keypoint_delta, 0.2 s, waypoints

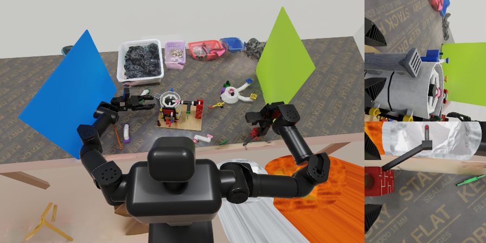R 421 1068 542, -8 100 -2, -17 0 99, 66. L -201 1081 757, 93 25 25, 26 -1 -97, 50. Camera 1178, -1 87 49, 100 1 0

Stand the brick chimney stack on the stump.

R508503499503501498500500507 L500500500499500504501500496
